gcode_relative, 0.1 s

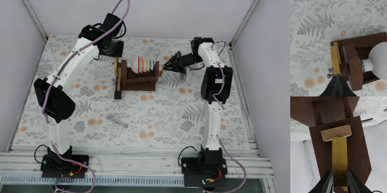R 454 -137 130, -8 90 -42, -98 1 20, 15. L 440 104 249, 53 -8 -85, -16 -99 0, 0. Camera -188 -18 956, 49 -2 -87, 1 -100 3

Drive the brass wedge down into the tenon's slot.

T1 G91 G1 X-0.1 Y0.9 Z0.1 A-0.1 B-0.1 C0.0 S0.0
